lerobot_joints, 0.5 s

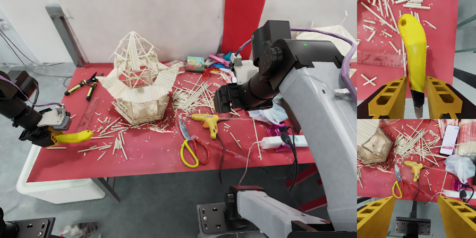R joints -5 62 68 -69 -4 -8, 241 -316 227, 46 4 -89, 8 -100 0, 75. L joints -4 95 61 -58 20 85, 268 234 67, -5 -34 -94, -100 -1 6, 31. Camera -83 -118 589, 61 -8 -79, -9 -100 4
{"right_j1.pos": -4.5, "right_j2.pos": 62.0, "right_j3.pos": 68.2, "right_j4.pos": -69.3, "right_j5.pos": -4.2, "right_j6.pos": -7.8, "right_grip.pos": 81, "left_j1.pos": -3.9, "left_j2.pos": 94.9, "left_j3.pos": 61.0, "left_j4.pos": -57.7, "left_j5.pos": 20.1, "left_j6.pos": 85.4, "left_grip.pos": 33}

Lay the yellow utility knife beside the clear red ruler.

{"right_j1.pos": 6.0, "right_j2.pos": 50.6, "right_j3.pos": 47.7, "right_j4.pos": -53.5, "right_j5.pos": 0.0, "right_j6.pos": -0.2, "right_grip.pos": 66, "left_j1.pos": -0.6, "left_j2.pos": 101.4, "left_j3.pos": 69.1, "left_j4.pos": -48.1, "left_j5.pos": 17.6, "left_j6.pos": 60.1, "left_grip.pos": 0}
